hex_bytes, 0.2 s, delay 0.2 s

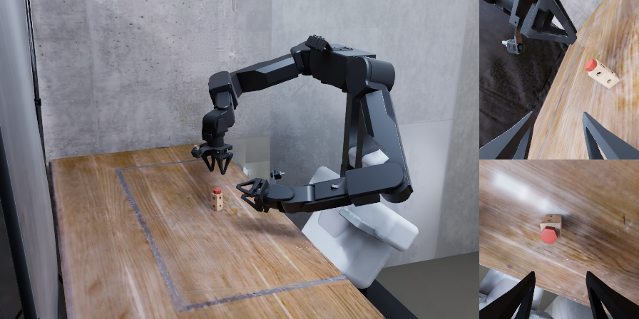R -77 687 1778, 5 100 -2, -74 5 67, 54. L 9 709 1638, -88 3 48, 28 84 47, 53. Camera 824, 0 34 94, 100 0 0

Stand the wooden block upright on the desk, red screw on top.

81A80F7DC800800800717800800800800800800767
